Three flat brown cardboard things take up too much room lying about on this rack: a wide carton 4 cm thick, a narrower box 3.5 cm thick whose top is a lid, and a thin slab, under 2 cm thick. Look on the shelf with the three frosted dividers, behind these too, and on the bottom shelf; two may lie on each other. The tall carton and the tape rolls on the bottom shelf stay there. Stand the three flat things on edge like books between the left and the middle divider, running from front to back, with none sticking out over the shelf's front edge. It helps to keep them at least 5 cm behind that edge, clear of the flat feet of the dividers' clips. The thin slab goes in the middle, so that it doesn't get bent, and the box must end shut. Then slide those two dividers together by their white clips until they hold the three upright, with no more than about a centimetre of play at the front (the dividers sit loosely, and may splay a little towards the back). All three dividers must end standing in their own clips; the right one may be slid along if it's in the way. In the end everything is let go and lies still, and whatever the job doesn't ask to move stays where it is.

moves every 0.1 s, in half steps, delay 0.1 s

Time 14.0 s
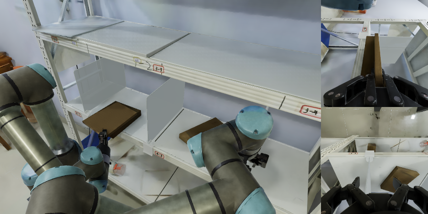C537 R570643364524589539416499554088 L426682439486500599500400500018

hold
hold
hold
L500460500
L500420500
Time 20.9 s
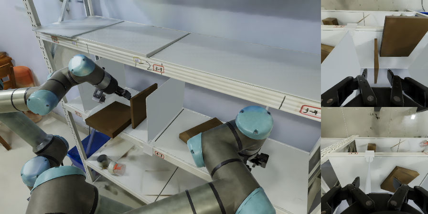C537 R570643364524589539416499554088 L456634451534577554415500553068

L500498500500500500520
L502500499500500500508
hold
hold
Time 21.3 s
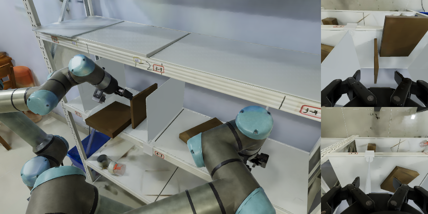C537 R570643364524589539416499554088 L456634451534576555415500553088

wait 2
L500514497501500504500
L503552488503500518500
L501608474506498538500
L496658464511498556500
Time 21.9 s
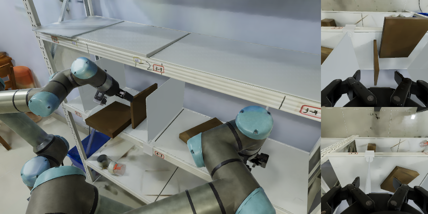C537 R570643364524589539416499554088 L456642449526579556415491553088

L479686458521500569500
L458690459532504578500
L437674465543506582500
L425644473551512584500
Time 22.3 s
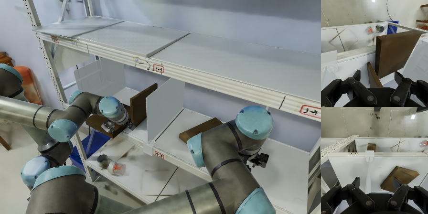C537 R570643364524589539416499554088 L450675442491571569431445547088

L424608484559518581500
L431570491563524575500
L444536499561528567500
L462512498557530557500
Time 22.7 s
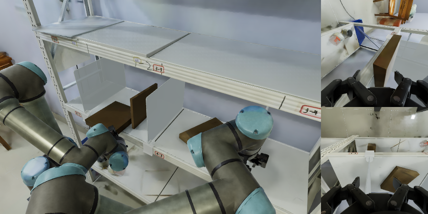C537 R570643364524589539416499554088 L437690440476531592473407524088

L477498499549528546500
L490490497538524534500
L496492498524514522500
L499496498510506510500
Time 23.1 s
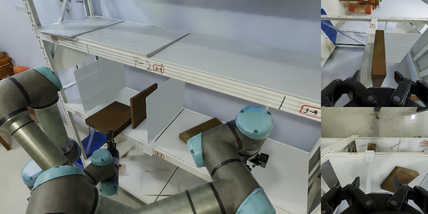C537 R570643364524589539416499554088 L434689439486502599499400501088

hold
hold
hold
hold
L498500514500500500484
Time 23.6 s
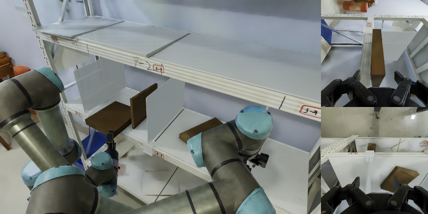C537 R570643364524589539416499554088 L434689439487500599500400500088

L496500525500500500484
L496500535500500500484
L496500532
L496500532
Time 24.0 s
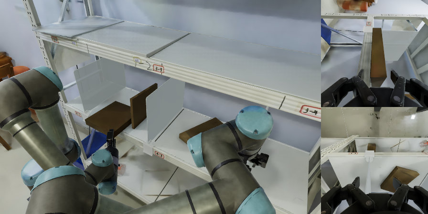C537 R570643364524589539416499554088 L434689444487500599500400500071

L495500534
L495500534
L497500527
L499500516500500500460
